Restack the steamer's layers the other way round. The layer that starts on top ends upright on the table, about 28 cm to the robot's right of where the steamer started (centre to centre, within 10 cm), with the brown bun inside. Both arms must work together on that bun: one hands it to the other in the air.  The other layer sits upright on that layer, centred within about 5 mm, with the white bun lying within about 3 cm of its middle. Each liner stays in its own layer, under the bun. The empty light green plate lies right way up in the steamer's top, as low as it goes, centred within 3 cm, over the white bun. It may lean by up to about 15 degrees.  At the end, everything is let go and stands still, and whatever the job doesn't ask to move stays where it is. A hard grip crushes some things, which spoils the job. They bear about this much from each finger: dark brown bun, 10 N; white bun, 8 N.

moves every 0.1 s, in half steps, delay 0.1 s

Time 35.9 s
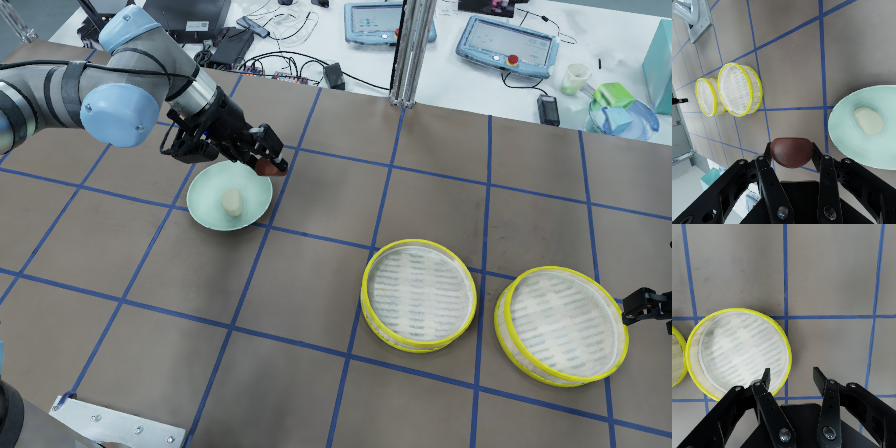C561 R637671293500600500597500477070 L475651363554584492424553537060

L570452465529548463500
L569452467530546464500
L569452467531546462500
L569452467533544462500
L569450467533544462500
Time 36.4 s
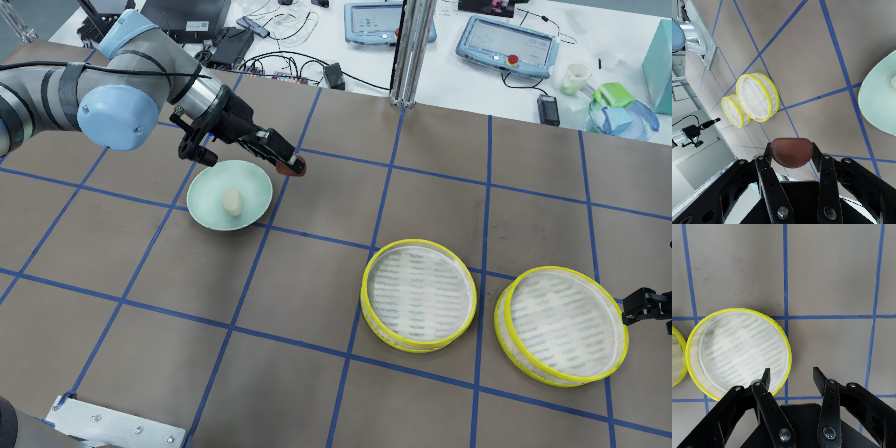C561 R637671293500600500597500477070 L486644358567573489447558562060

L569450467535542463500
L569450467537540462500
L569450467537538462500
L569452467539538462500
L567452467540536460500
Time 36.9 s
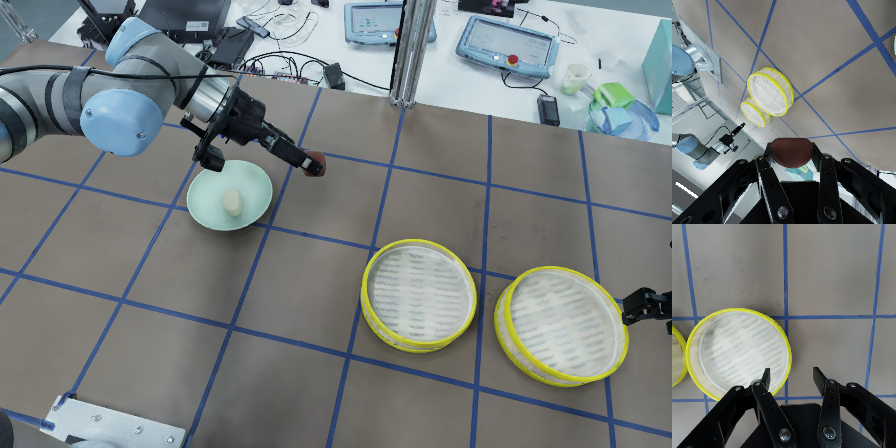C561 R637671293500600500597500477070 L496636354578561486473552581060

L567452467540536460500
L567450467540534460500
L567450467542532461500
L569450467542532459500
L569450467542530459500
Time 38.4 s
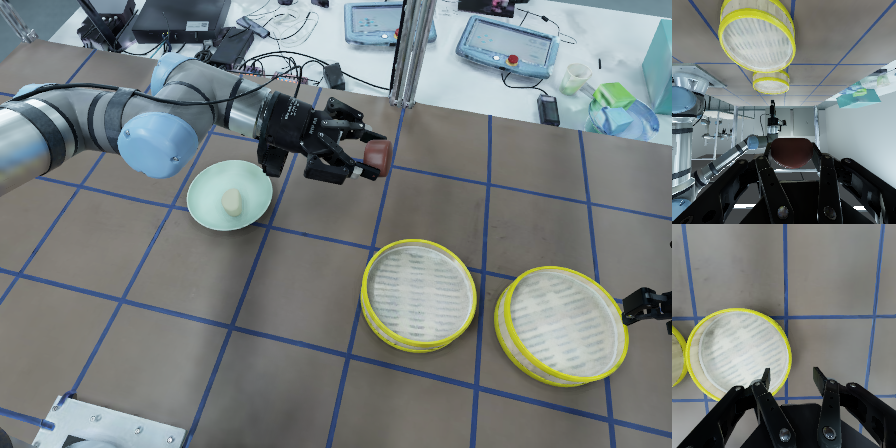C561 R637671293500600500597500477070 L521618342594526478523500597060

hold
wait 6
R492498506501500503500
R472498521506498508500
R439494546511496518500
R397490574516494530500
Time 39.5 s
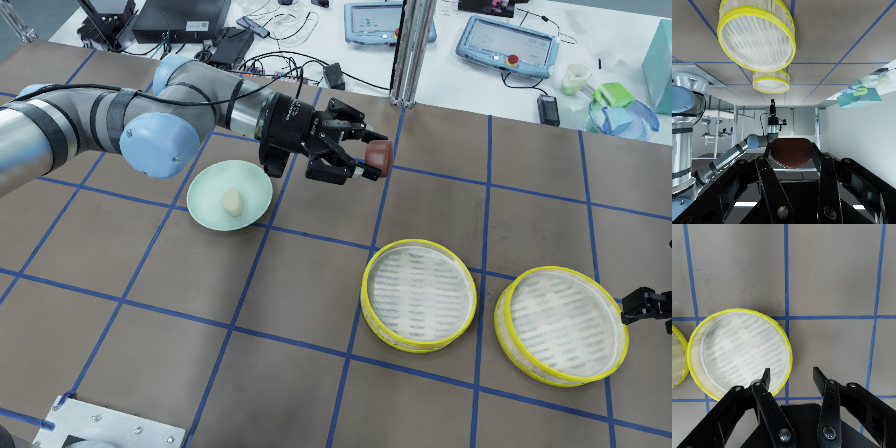C561 R635671294498600501597502478070 L521618342594526478523501597060

R353480600522492543500
R310466622525492554500
R272448635528492565500
R313454606523494553500
R292436608522494562500
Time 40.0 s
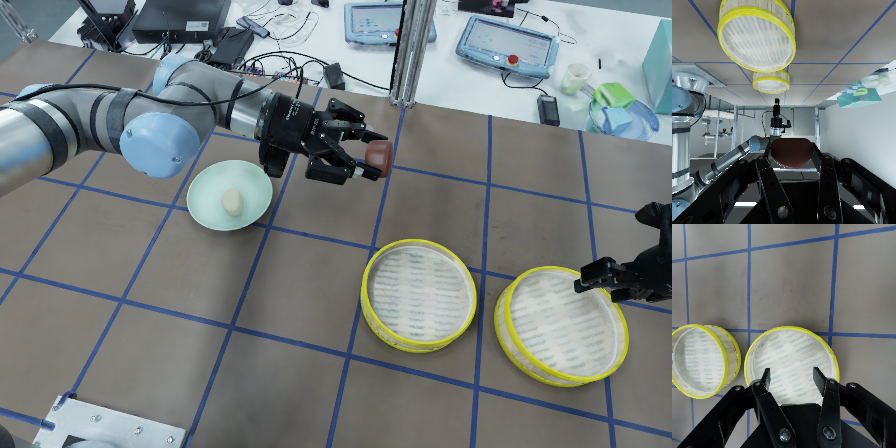C561 R610666311473596513594529483070 L521618342594526478523501597060

R273416608522494568500
R316428584516494555500
R289406588517494564500
R274384585516494570500
R317404568511496558500
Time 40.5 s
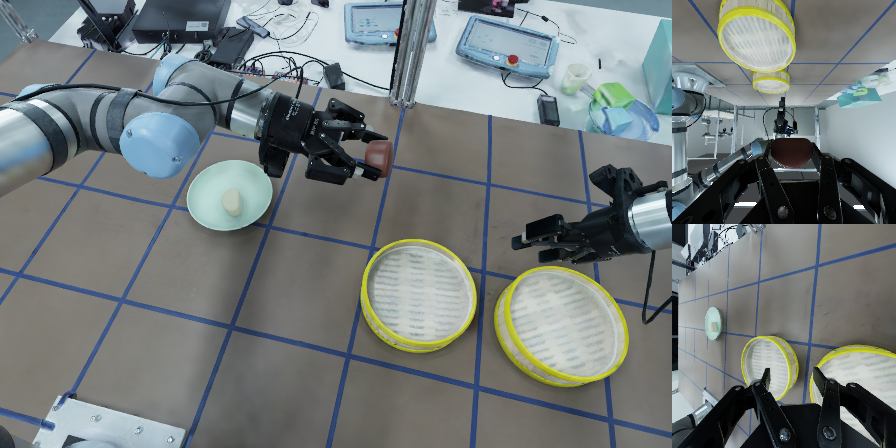C561 R580655325445581520581558491070 L521618342594526478523501597060

R300382567510496566500
R297366564507498569500
R288346561506498575500
R334376546504498560500
R342372540502498559500
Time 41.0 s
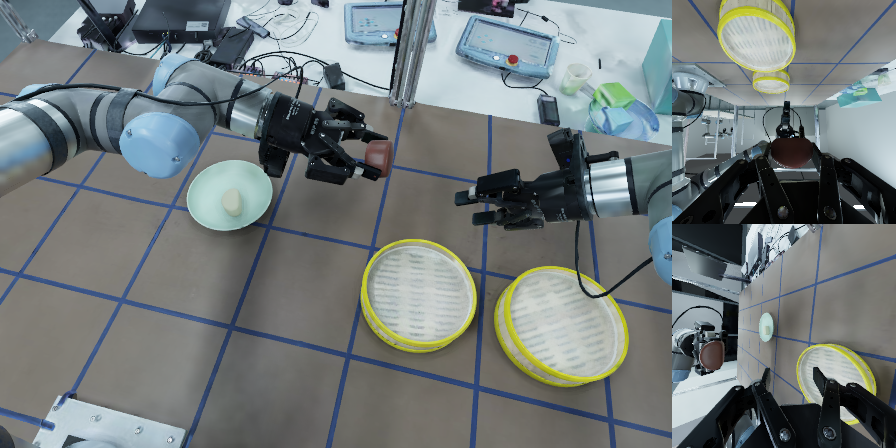C561 R549636335420555523556583495070 L521618342594526478523501597060

R359376535501498557500
R370378532500500554500
R388390528498500547500
R416414520497500537500
R446442512498500525500
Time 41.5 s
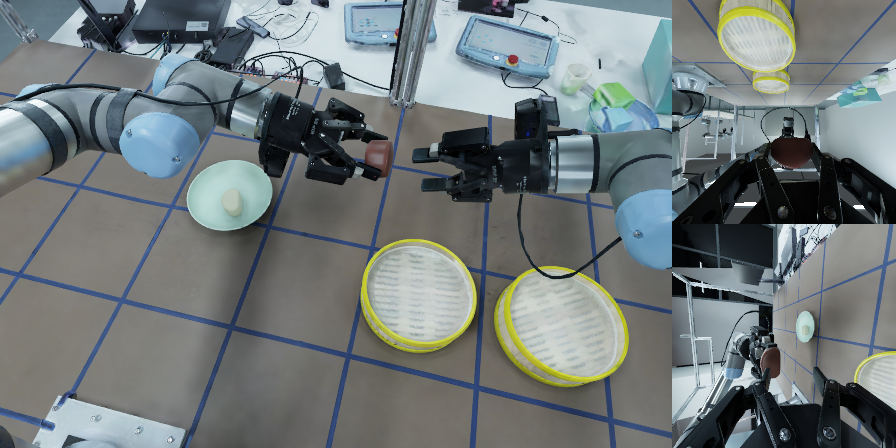C561 R530619340408532523532595496070 L521618342594526478523501597060

R468466507500500515500
R482482503499500508500
R491492501
R496496501
hold
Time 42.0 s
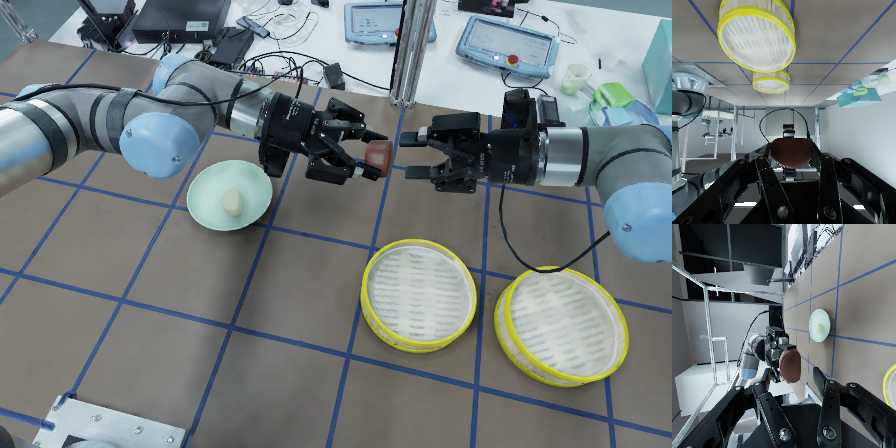C561 R526615341406526523526597495070 L521618342594526478523501597060

hold
hold
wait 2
R493504502501500498490
R487506502501500498490
R480508504501500498490
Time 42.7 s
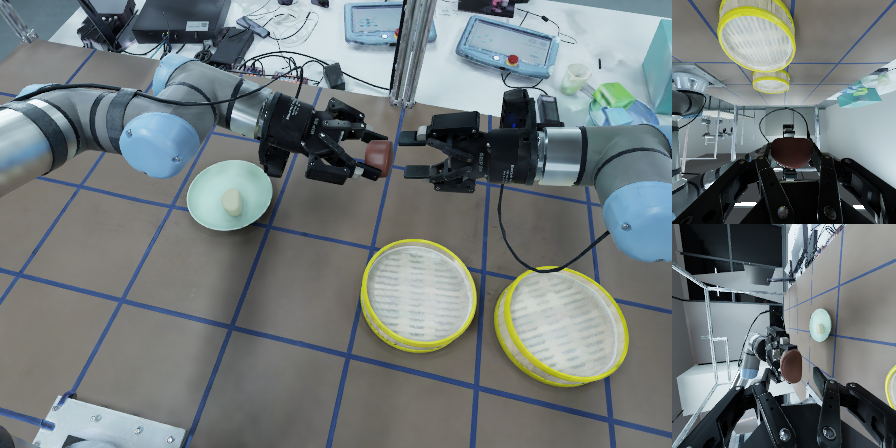C561 R526614341406526523525597495070 L521618342594526478523501597060

R478510503
R476510503
R480508502
R483508501
R485508501
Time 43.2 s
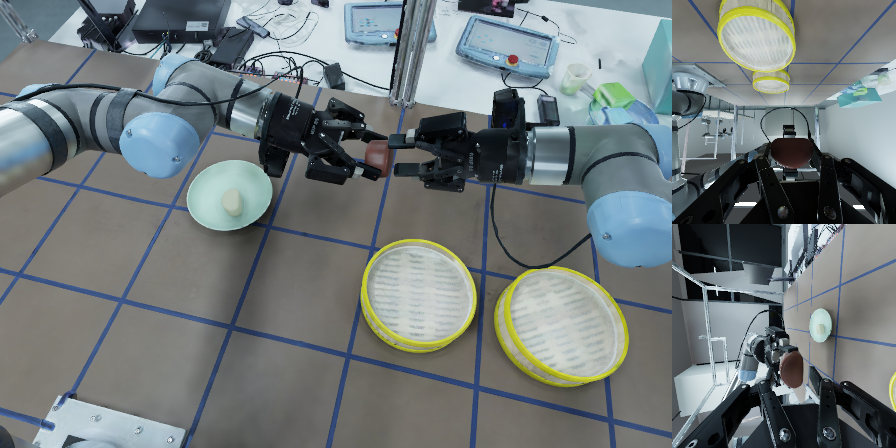C561 R522615342406526522526596495060 L521618342594526478523501597060

R485506501
R485506501
R487506502
R487506500
R489506501
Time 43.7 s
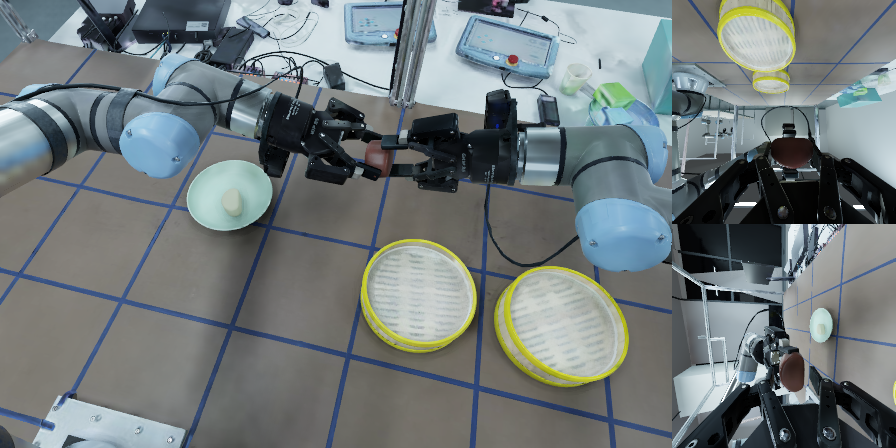C561 R520616342406526522526596495060 L521618342594526478523501597060

R489506501
R491504501
R491504501
R491504501
R491504501
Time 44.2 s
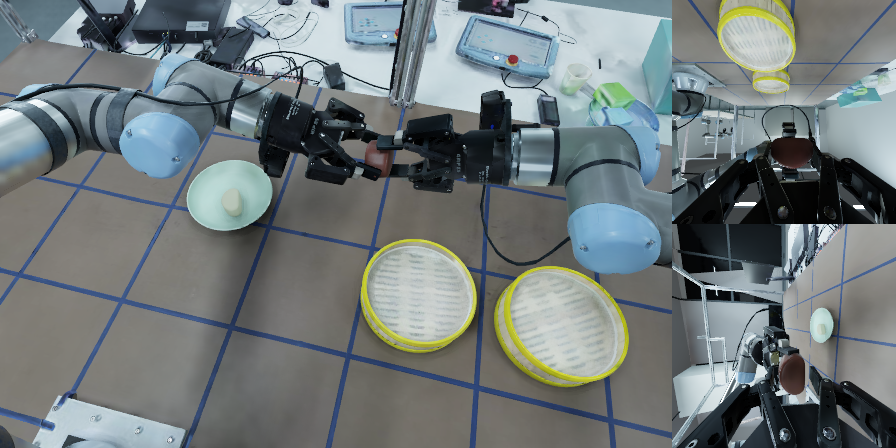C561 R519617342406526522526596495060 L521618342594526478523501597060

R492504499
R492504499
R492504499
R492504499
R491504501
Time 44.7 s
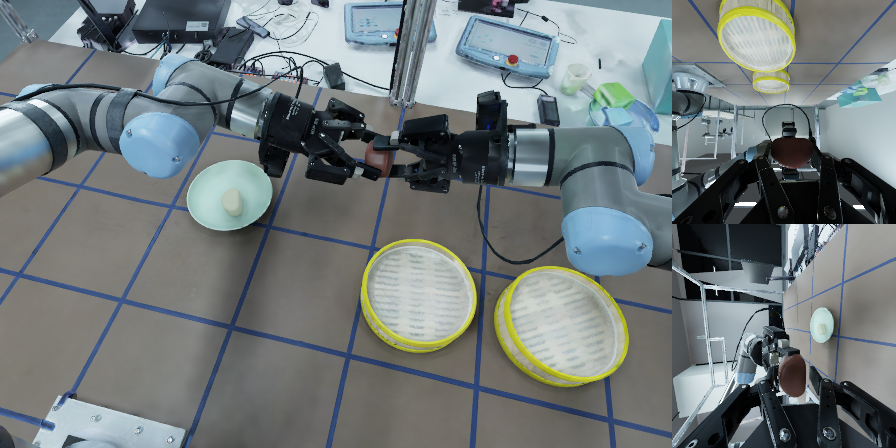C561 R518617342406526522526596495060 L521618342594526478523501597060

R493504502
R494504500498500499477
R496502501498500499477
R498502499498500499477
hold
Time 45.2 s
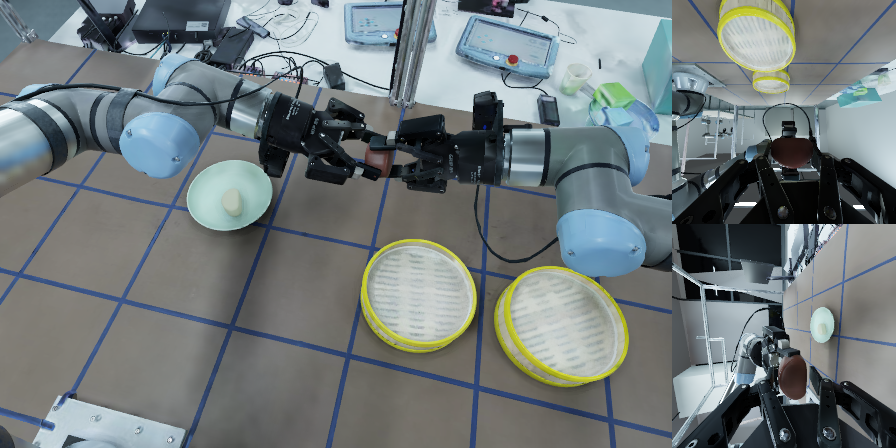C561 R517617343406526522526596495046 L521618342594526478523501597060

R500502500500500500491
hold
hold
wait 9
L500500500500500500527
L498500499500500500527
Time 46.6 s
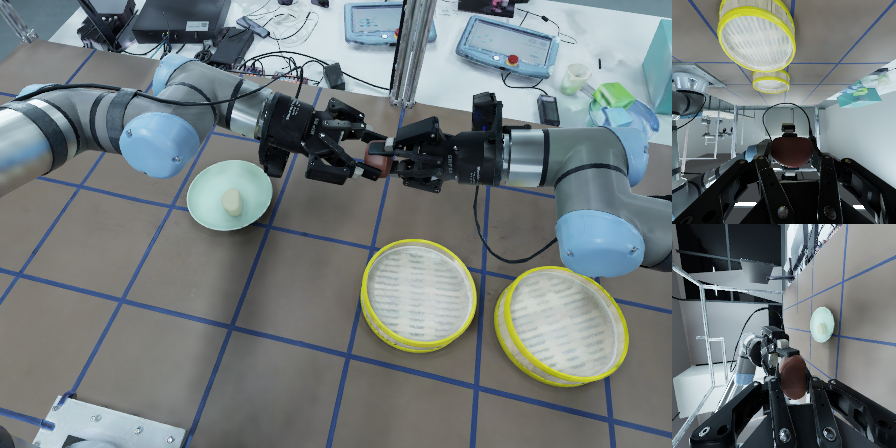C561 R516618343406526522526596495037 L521618342594526478523501597060

L498500499500500500527
L498500499500500500527
L480486504500496500520
L462474509502492501500
L443462513502488501500
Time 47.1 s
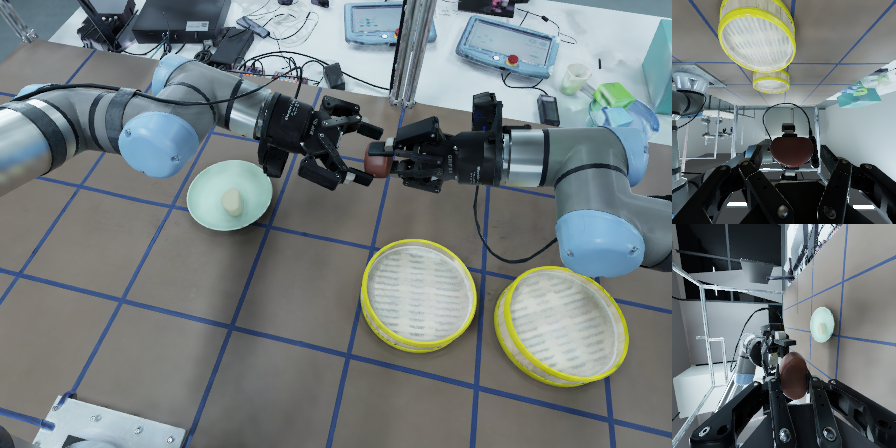C561 R516618343406526522526596495037 L520617342594526478522501597087

L432454516502486501500
L445462514500488500500
L462472509500492500500
L477484505
L489492503
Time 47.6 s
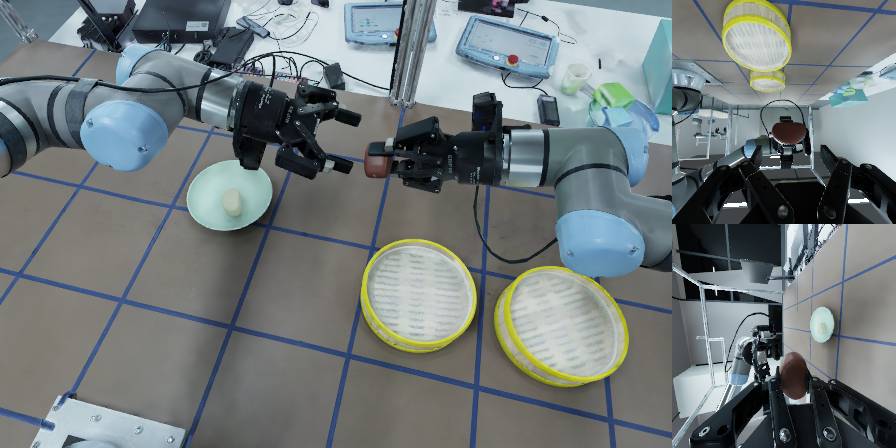C561 R516618343406526522526596495037 L512612344595526484517501599087

L496496501
hold
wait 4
R504506499499500496500
R516524497499500489500
R536552493500502479500
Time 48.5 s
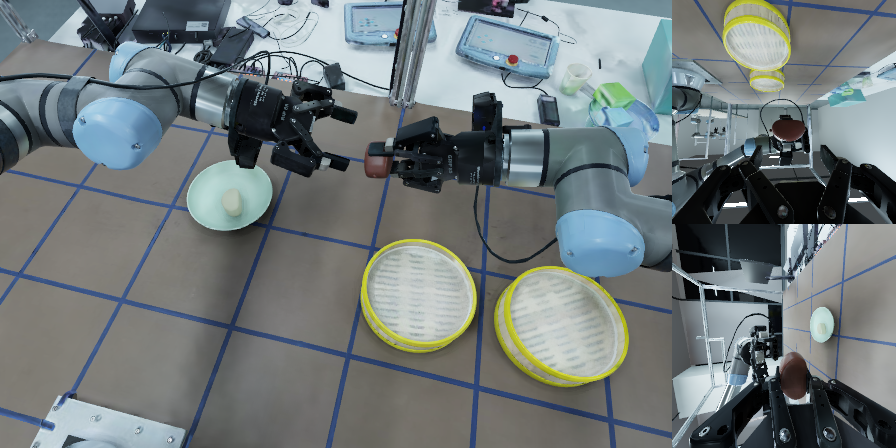C561 R517618342406527522527596494037 L511611344595526484516500599087

R563584486498502466500
R591618477498504453500
R622646467496504440500
R652668456495506429500
R682682442492506420500
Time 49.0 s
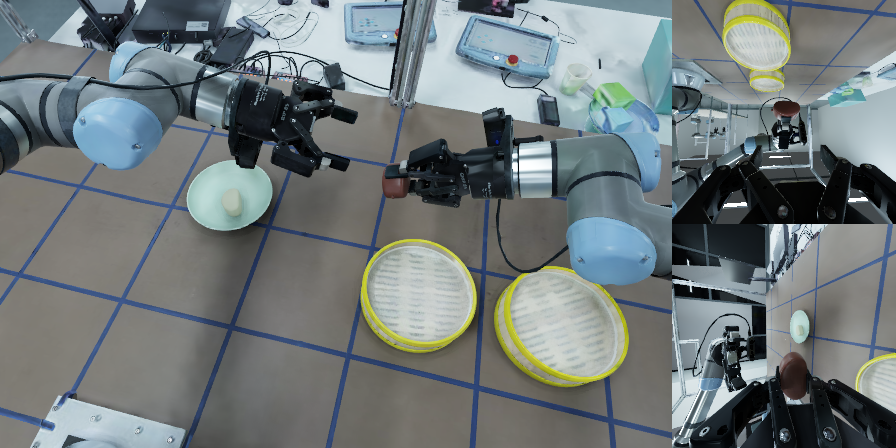C561 R529634340415547523547588493037 L511611344595526484516500599087

R650642451493504437500
R670644441490504432500
R689644428487504429500
R718648410481504421500
R677616424485504436500
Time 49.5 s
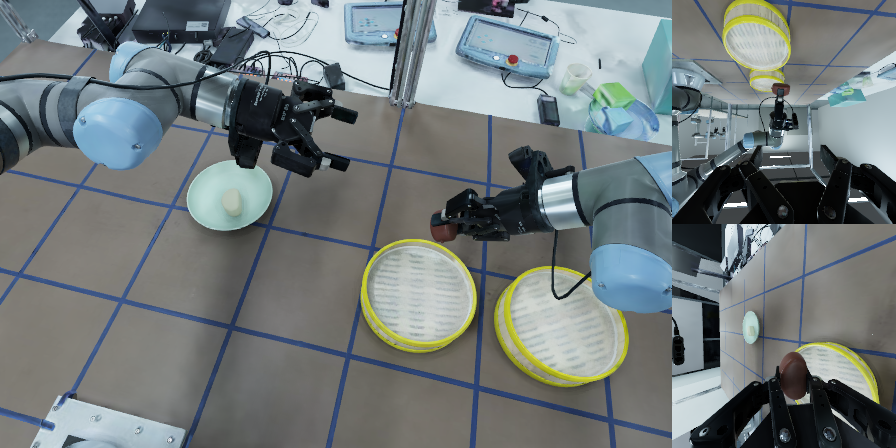C561 R555658331439576521576564487037 L511611344595526484516500599087

R692608412481504433500
R700598400479502433500
R713590385476502430500
R718580376472502428500
R705564376473502433500
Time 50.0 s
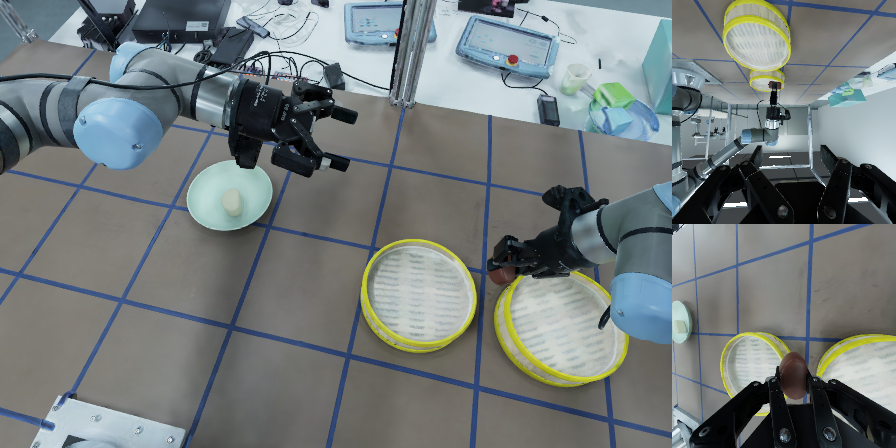C561 R582673318467593514592535481037 L511611344595526484516501599087

R682546384474502442500
R647532400478502451500
R608518425482502465500
R568510450488502477500
R539504470493502487500
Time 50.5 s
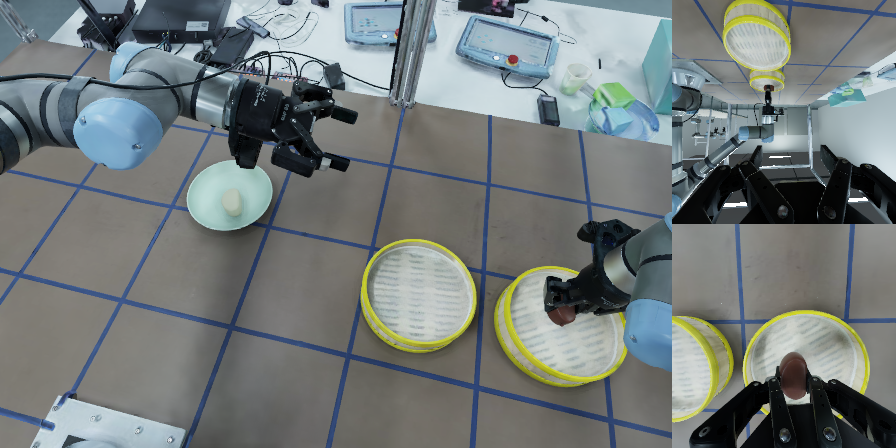C561 R608680301497600501597503477037 L511611344595526484516501599087

R519502485498500493500
R509500492
R505500497
hold
hold
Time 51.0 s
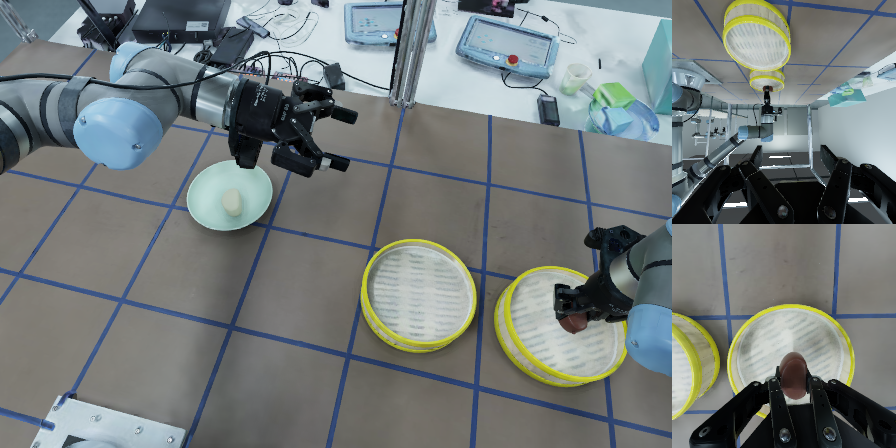C561 R611680300500600500597500477037 L511611344595526484516501599087

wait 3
R498512499
R498524499
R498528499
R496538499
R496542499
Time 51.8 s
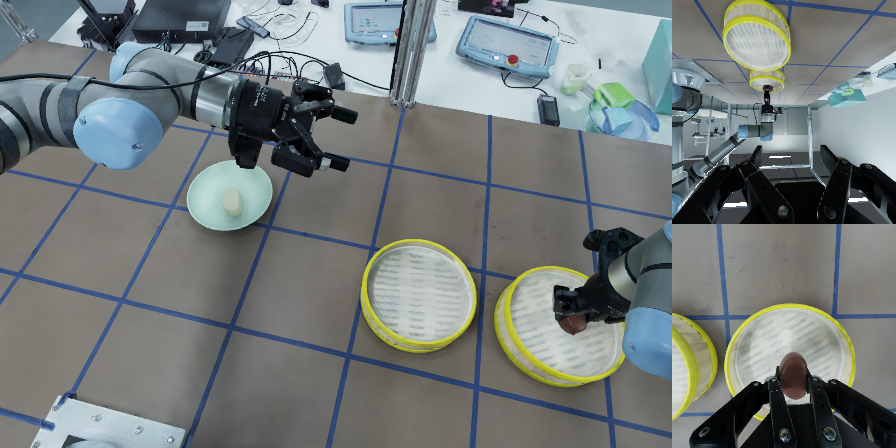C561 R611682300500600500597500477037 L511611344595526484516501599087

R496540499
R498534499
R498530499
R498522499
R498518499
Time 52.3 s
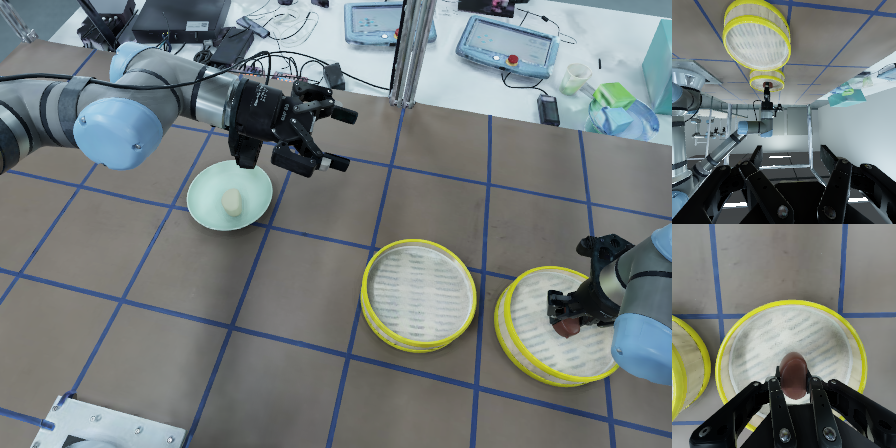C561 R611687299500600501597500477037 L511611344595526484516501599087

R498512499498500499519
R498508499498500499519
R498504499498500499519
R497502501500500500519
R497484501499500502506
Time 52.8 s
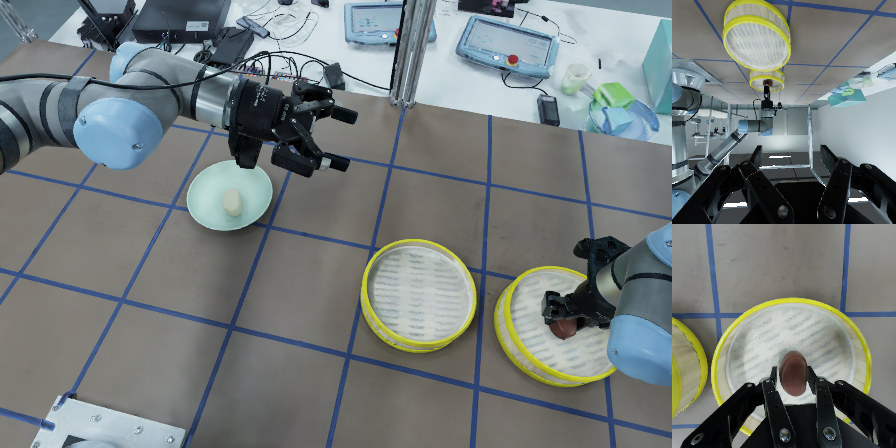C561 R611689299500600500597500477056 L511611344595526484516501599087

R499468502
R499438502
R499414502
R500408500
R500410500
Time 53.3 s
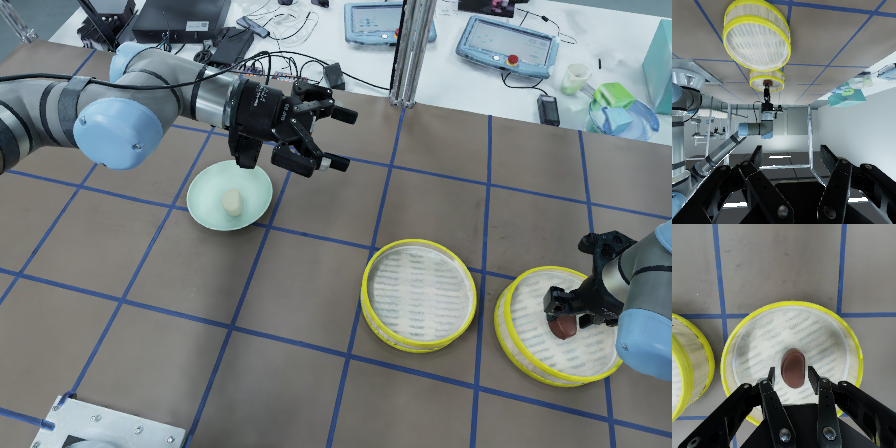C561 R610682300500600499597500477056 L511611344595526484516501599087

R500432500
R500454500
R500474500
R500486500
R502492501
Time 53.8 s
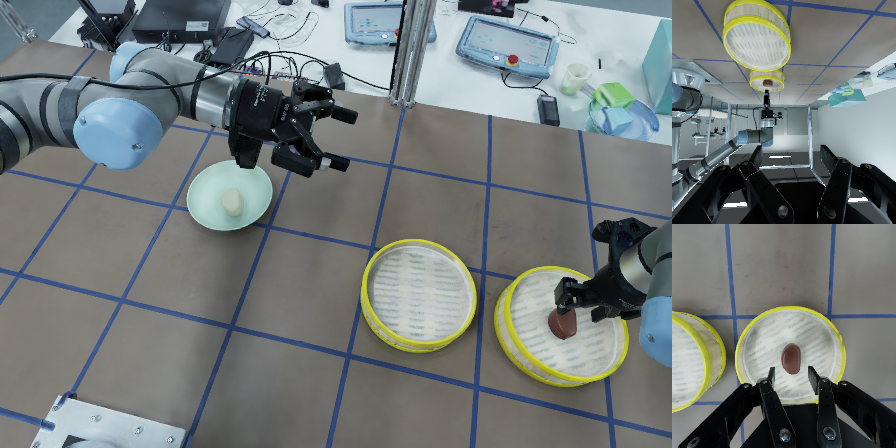C561 R610674299500600500597500477056 L511611344595526484516501599087

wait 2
R500504500
R500504500
R500504500
R500504500
R499506497
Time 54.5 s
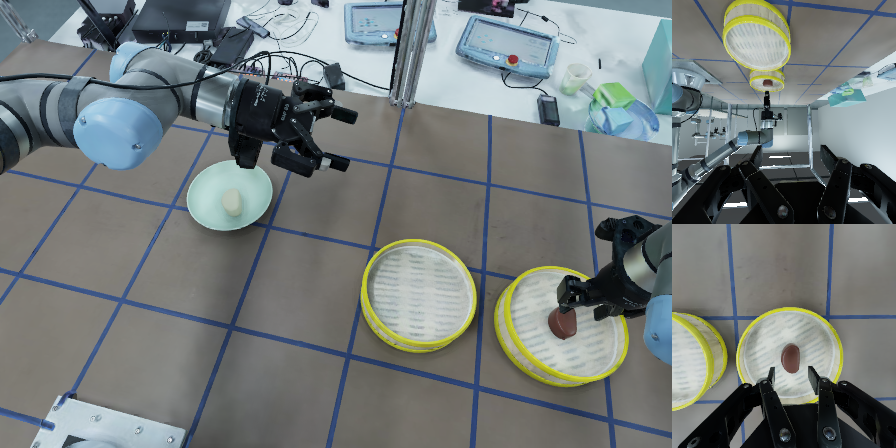C561 R611673300500600500597500477056 L511611344595526484516501599087

R499504497
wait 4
L497506501
L493526502499502508500
L484556505498502518500
L470592509498504533500
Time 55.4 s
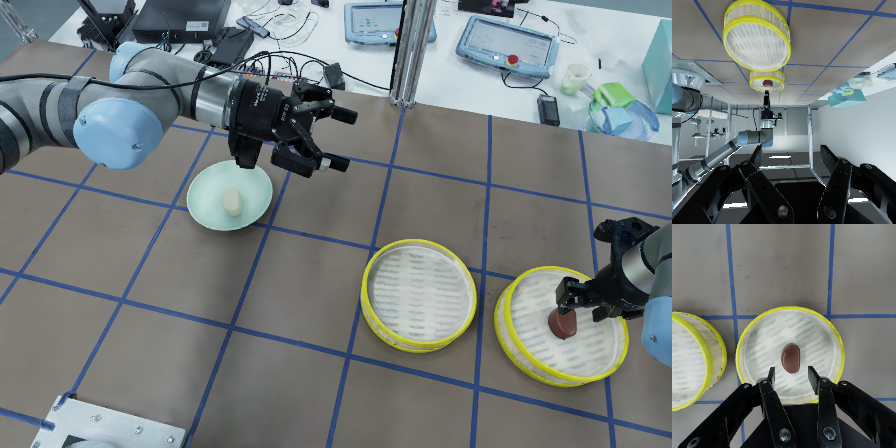C561 R610673299499600500597501477056 L511613344595528484517501599087

L453628516498504547500
L434660523498504560500
L412686533496502572500
L390704543497498581500
L365714554499494588500
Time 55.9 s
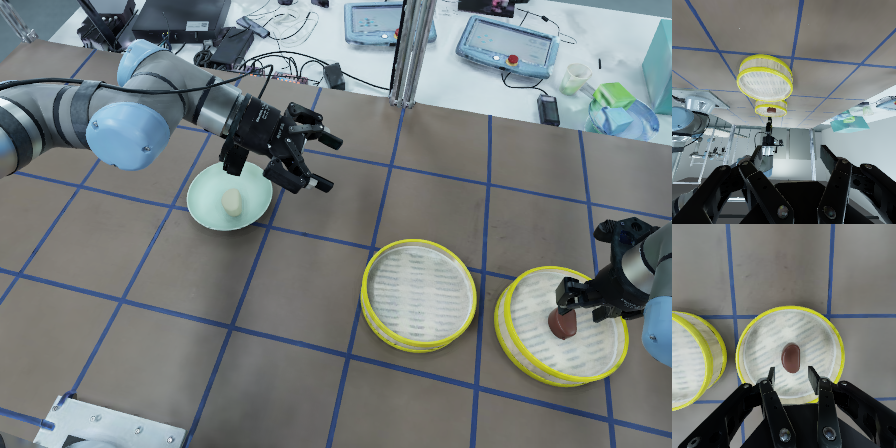C561 R610673299499600500597501477056 L502635347583553481517507598087

L343714564501490595500
L372662554502492574500
L359652560504488575500
L347642565506486575500
L328640573508482580500
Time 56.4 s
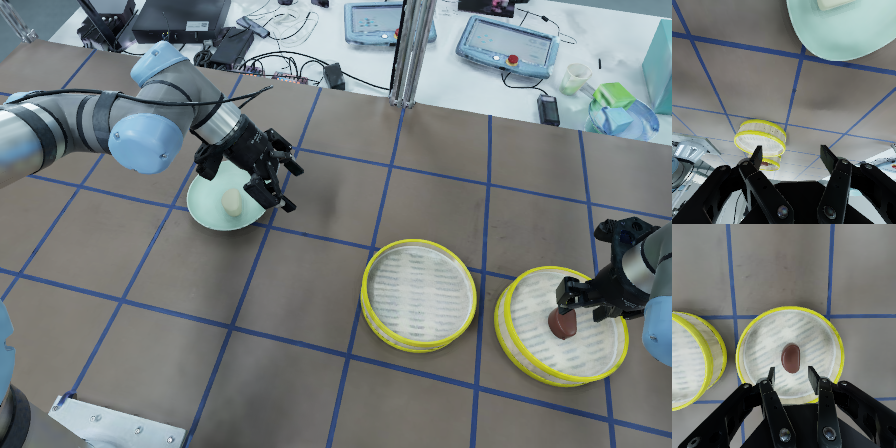C561 R611673299499600500597501477056 L482662355554583485509512599087

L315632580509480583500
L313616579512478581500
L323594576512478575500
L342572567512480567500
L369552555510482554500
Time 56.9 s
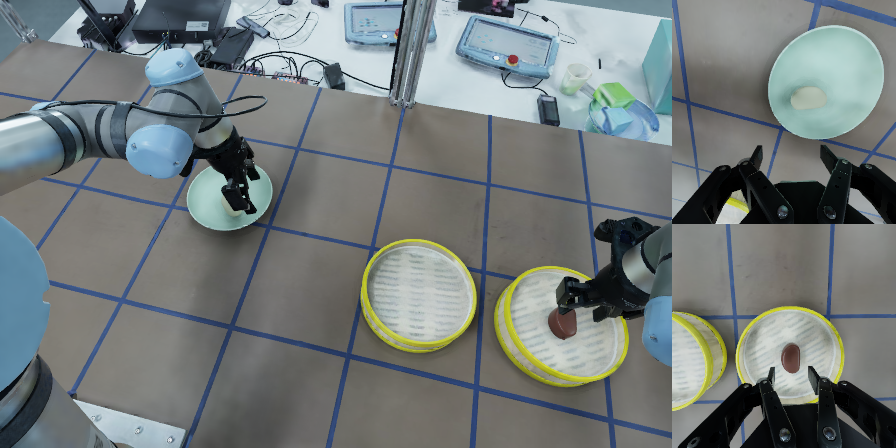C561 R611673299499600500597501477056 L455680366517598493494508600087

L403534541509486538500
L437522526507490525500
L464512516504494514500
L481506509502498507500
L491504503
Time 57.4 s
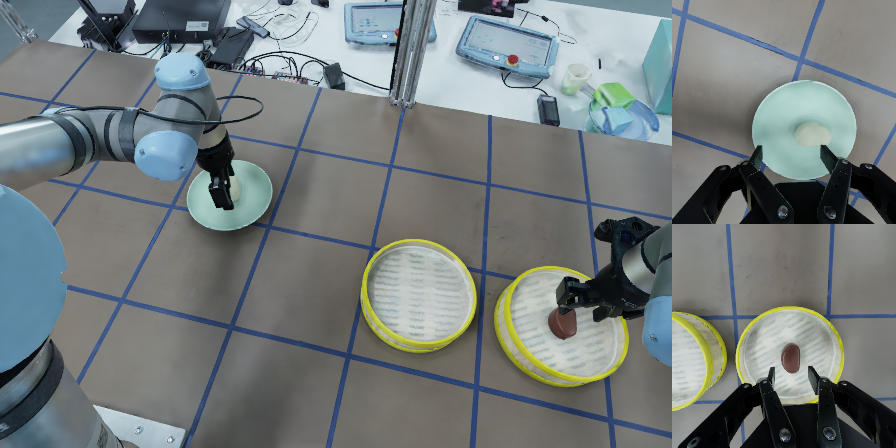C561 R611673299499600500597500477056 L444684371501600498488502599087

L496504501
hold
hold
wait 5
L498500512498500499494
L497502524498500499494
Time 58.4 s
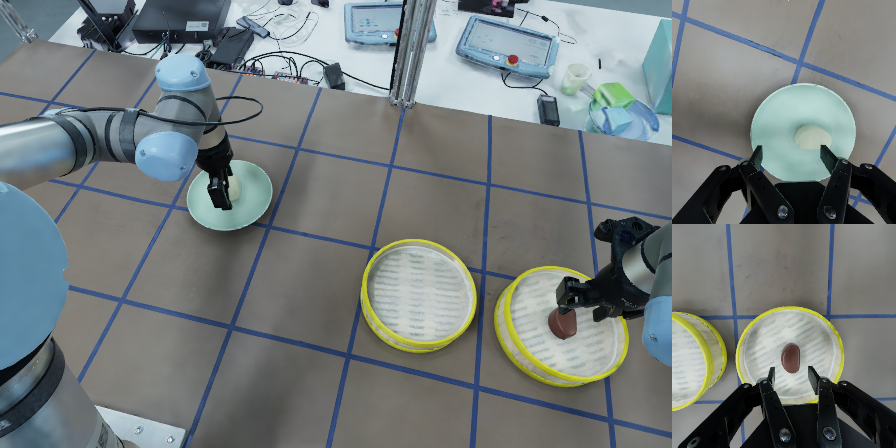C561 R611673299499600500597500477056 L443685371500600498488502599087

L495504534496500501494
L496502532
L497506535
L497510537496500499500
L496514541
